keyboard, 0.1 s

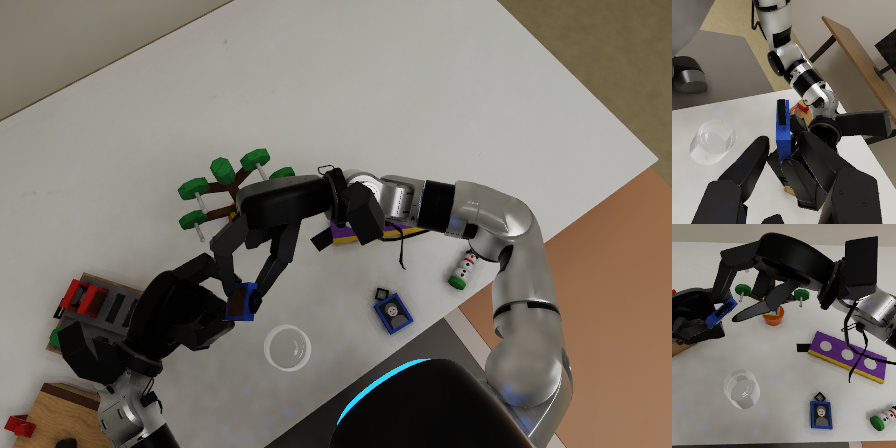R -115 544 101, -35 49 -80, -82 -57 2, 27, tips -4 80 145, 1 125 143, -47 55 75. L -133 559 91, 91 -40 -11, 8 -9 99, 43, tips 13 76 135, 14 136 133, 55 59 66. Camera 765, -1 95 32, 100 1 0

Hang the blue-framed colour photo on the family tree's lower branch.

R> x1 L> x8
